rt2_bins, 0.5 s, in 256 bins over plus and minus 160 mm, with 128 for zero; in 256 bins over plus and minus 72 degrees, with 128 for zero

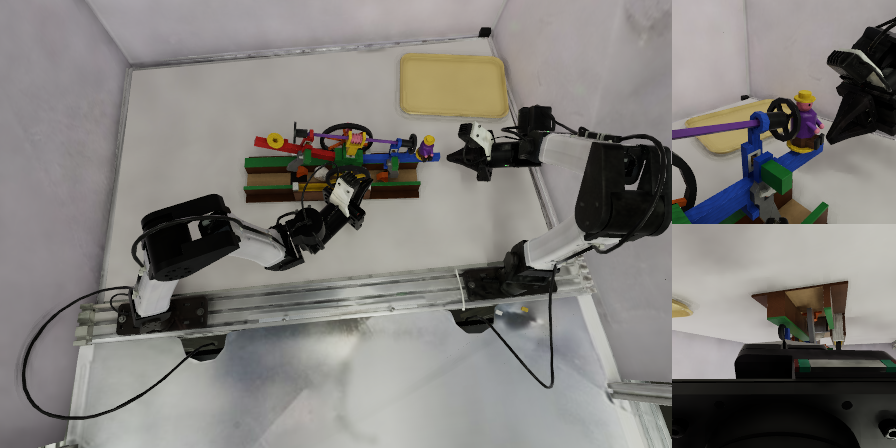R 299 -308 94, 33 80 -51, -92 38 0, 0. L 217 -90 160, 64 -77 5, -77 -64 0, 0. Camera -145 5 885, 36 -2 -93, -9 -100 -2

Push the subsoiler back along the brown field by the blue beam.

0 130 137 132 127 127 128 255 128 128 128 128 128 128 255
